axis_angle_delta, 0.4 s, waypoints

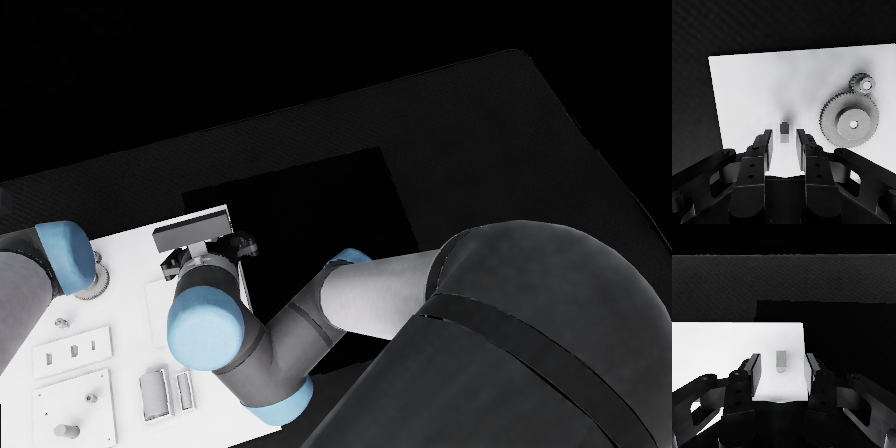R 521 80 73, 71 -2 -71, -2 -100 1, 38. L 542 362 55, 0 0 -100, -8 -100 0, 23. Camera 159 -1 775, 42 -14 -90, -32 -95 0

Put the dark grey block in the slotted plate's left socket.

right position: 0.0 0.1 -0.1; rotation: -0.76 -0.49 0.44 0.1
left position: 0.0 0.0 -1.7; rotation: -0.01 0.96 0.27 0.2; gripper: 2.2
